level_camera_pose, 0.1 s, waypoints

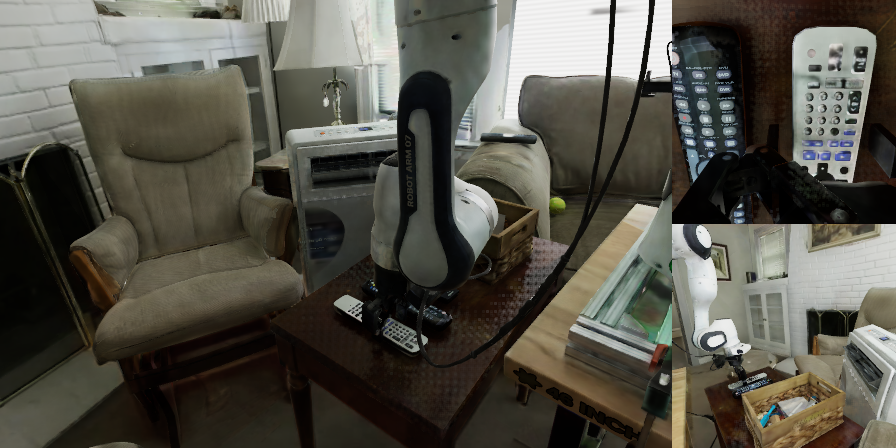R 67 503 580, -7 99 12, -70 4 -71, 69. Camera 523, -3 44 90, 100 7 0
R517626395493599512430504429069

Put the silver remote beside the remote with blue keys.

R517611395493599512429504430069
